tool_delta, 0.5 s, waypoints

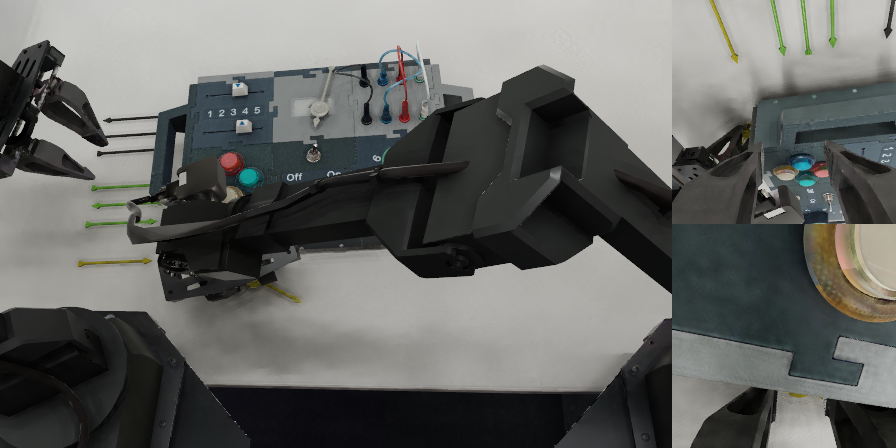R -160 691 268, 8 98 19, 96 -12 26, 25. L -320 559 368, 41 91 -8, 17 1 99, 39. Camera 706, -8 90 44, 100 8 0

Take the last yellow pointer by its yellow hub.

R497517469501498496497 L500500500500500500501
